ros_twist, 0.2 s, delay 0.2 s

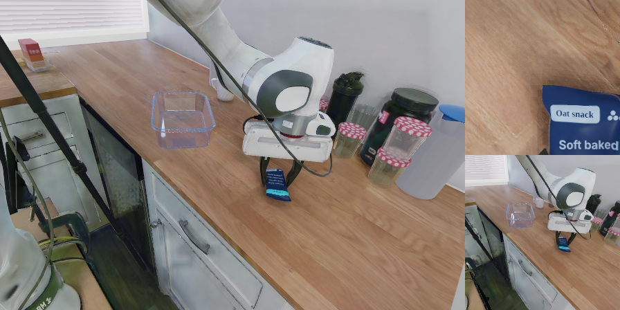R 534 -136 34, -1 0 -100, 69 -72 -1, 52. Camera 76 -365 468, 61 52 -60, 70 -71 10

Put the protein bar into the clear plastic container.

twist: {linear: {x: -0.003, y: 0.171, z: 0.097}, angular: {x: 0.00, y: 0.00, z: 0.00}}
gripper: {position: 0.012}
